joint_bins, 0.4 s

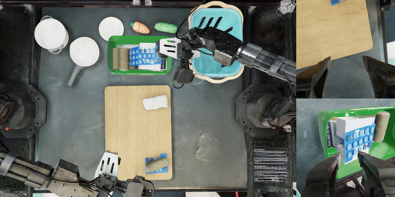R joints -34 6 22 20 43 -137, 202 -78 108, 0 43 -90, -1 90 43, 29. L joints -29 11 7 3 67 -17, -190 93 134, -2 -13 -99, -98 22 -1, 56. Camera 16 -9 868, 4 -2 -100, 0 -100 2

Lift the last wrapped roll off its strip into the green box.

136 106 131 118 144 144 121 132 155 94 132 133 97 226
